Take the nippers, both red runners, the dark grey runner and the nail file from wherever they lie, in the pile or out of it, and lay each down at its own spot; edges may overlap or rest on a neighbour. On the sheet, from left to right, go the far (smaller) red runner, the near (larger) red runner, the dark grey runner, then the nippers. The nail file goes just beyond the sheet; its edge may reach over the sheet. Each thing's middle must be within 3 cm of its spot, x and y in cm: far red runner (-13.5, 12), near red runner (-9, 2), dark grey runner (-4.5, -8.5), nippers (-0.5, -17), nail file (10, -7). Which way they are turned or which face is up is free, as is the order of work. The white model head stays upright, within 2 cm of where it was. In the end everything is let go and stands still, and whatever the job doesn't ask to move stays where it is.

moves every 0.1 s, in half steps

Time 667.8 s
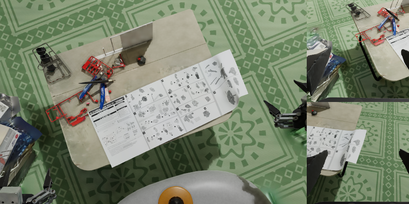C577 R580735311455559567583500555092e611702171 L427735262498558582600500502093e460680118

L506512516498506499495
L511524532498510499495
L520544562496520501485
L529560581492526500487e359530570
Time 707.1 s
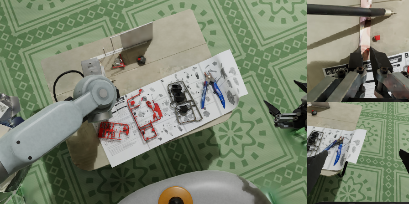C577 R580735311455559567583500555092e611702171 L465783316495598521597500523011e407675243

hold
hold
hold
L501502498500500500504
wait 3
L495498496500504500500
L488494497500510500500
L480488490500508500500
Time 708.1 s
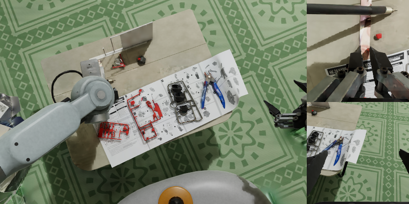C577 R580735311455559567583500555092e611702171 L464783315496598521598500519011e406674241

L476480489
L485478471
L494478455
L503480438
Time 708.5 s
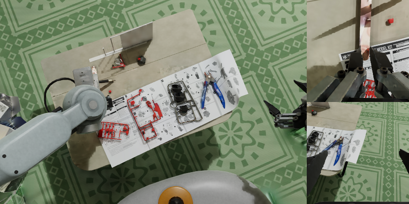C577 R580735311455559567583500555092e611702171 L461780309496598521598500519011e402672236

L511482432
L519486426
L524486426
L526482432
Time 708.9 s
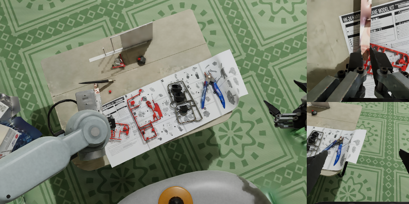C577 R580735311455559567583500555092e611702171 L465777293495598521598500519011e398671229

L527478441
L517486470
L507494491
L497496503
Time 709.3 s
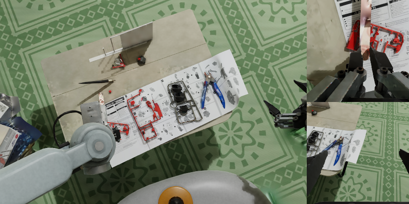C577 R580735311455559567583500555092e611702171 L468776287496598521598500518011e398671227

L497496503
L497496503
L497496503
L497496503
L497498503
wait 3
L513492518500514500500
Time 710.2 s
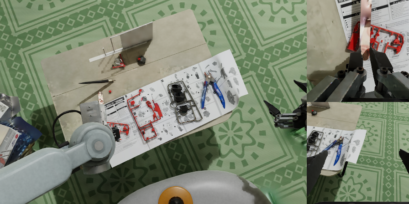C577 R580735311455559567583500555092e611702171 L467775288496598521598500518011e397671227

L529484537500528500500
L550478571500544500500
L561478591500556500500
L568484605502562501500
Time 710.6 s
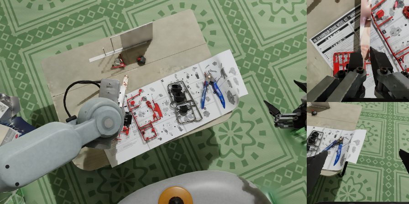C577 R580735311455559567583500555092e611702171 L479771302504598521598500480011e404666241

L566494604502562501500
L568500605500562500500e593362646
L556504608501564504500e622354641
L546506613504564507500
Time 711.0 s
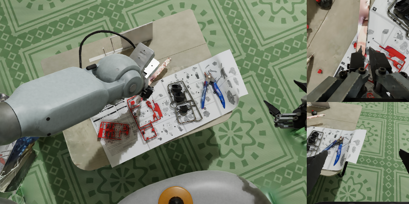C577 R580735311455559567583500555092e611702171 L497770322516597516577498436008e423647266

L550512610502562507500
L547520597501556504500e622484566
L543526589501552502514e617500555
L500500500500500500500
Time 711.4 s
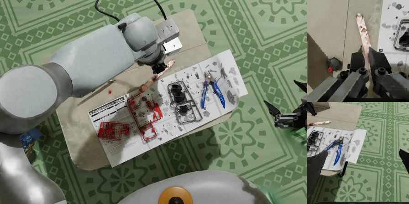C577 R580735311455559567583500555092e611702171 L507773338519598511550500413012e445644279

L500500500500500500496
L510508493496518499492
L517502513500508500495
L493502502
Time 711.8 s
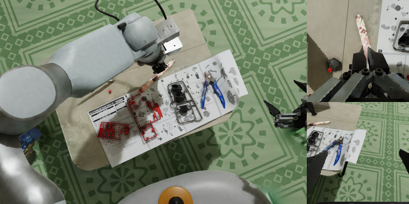C577 R580735311455559567583500555092e611702171 L508774338520597509546499411005e444644278

L498504499
L501504498
L501502498
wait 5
L501504498502490499507
L502508499506480495507
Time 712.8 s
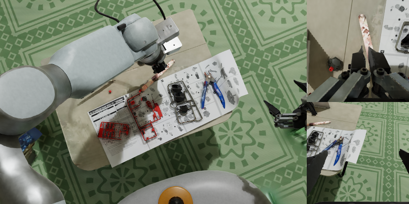C577 R580735311455559567583500555092e611702171 L507774339520597512551500414008e443645278

L504516493507470491517
L506518493507462490514e465528484
L507522490505470491514e480520490
L507524491504480495508
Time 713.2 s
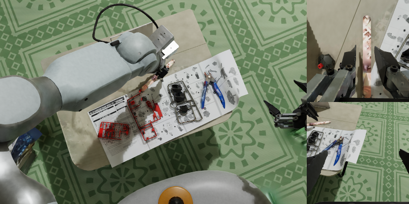C577 R580735311455559567583500555092e611702171 L508778338521595521569501428026e438650275

L499516496502490499505
L501504496
L501496502
L499496504
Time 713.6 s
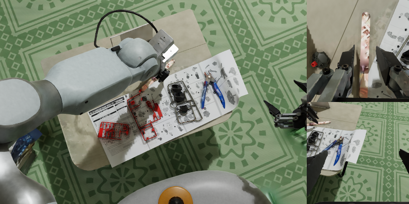C577 R580735311455559567583500555092e611702171 L508780337521595522571501429029e437652275

L499496504
L499498504
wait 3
L501508502
L505516504
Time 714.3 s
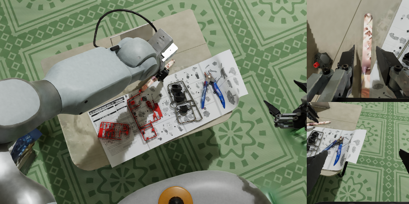C577 R580735311455559567583500555092e611702171 L508780338521595523571501430029e437652275

L506520500
L505518497
L501512498499500498491e513494506
L502508499501500498491e512490508
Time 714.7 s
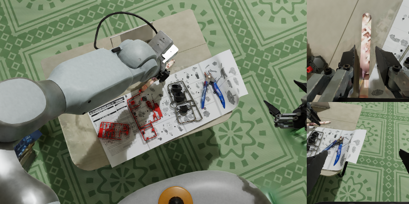C577 R580735311455559567583500555092e611702171 L509783338522595523571500430025e439653276

L498504501499502502481
L501502498499502502485
L498502499500500500491
hold
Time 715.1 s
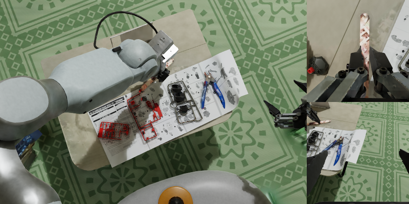C577 R580735311455559567583500555092e611702171 L509783338522595523571500430010e440653276

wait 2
L502498499
L502496499
L506490502
L506484508
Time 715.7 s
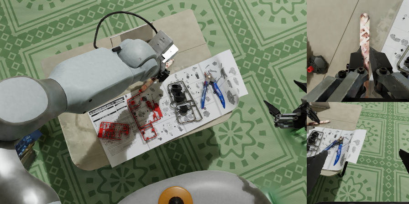C577 R580735311455559567583500555092e611702171 L509783338522595522571500430010e440652276

L506488508
L505494504
hold
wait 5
L516496515
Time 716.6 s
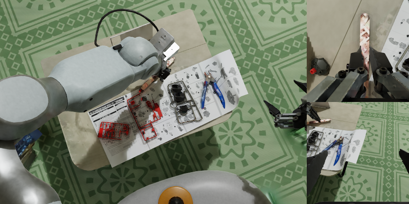C577 R580735311455559567583500555092e611702171 L510781339522595523571500430010e440651276

L534492533
L547492545
L544498550
L540506549
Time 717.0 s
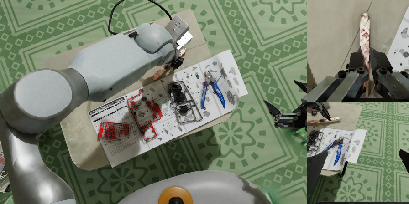C577 R580735311455559567583500555092e611702171 L520780348522595522571500429010e449655280

L537512546
L520516531
L512516516
L504508507500498500513
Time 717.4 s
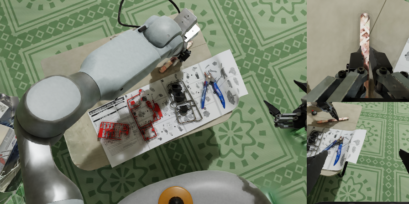C577 R580735311455559567583500555092e611702171 L524783353522595523571500429011e453665279

L502504501500500500513
L498502501499500502510
hold
hold
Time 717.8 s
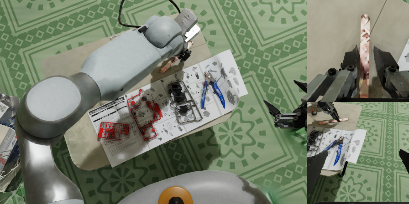C577 R580735311455559567583500555092e611702171 L524783353522595523571501429022e453666279

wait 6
L496476499
L493452496
L467448484504500499500
L444464463
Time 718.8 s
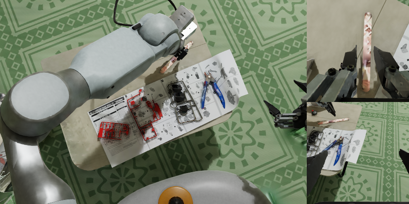C577 R580735311455559567583500555092e611702171 L519775351522595524572501430022e446657278

L420476437501500498500
L417472428501500496500e404440458
L404476422501500496500e406434450
L402474422502500499500
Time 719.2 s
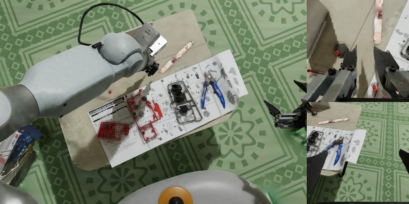C577 R580735311455559567583500555092e611702171 L498770338523594526573501432022e426647268

L402476422501500498500
L406476421501500496500
L406474423503498497500
L406474423e435446415
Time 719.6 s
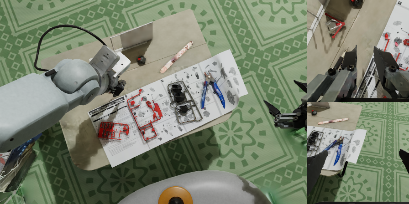C577 R580735311455559567583500555092e611702171 L477765323524593528574501433022e408639251

L409472424501500496500e442446411
L402470428503500497500
L401472426501498496500
L405470427501498496500
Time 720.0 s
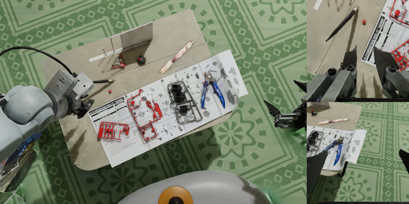C577 R580735311455559567583500555092e611702171 L455759308525592530575501434022e397631229

L403468431503498497500
L403470431503496497500
L405470433503496497500
L408470436503498497500
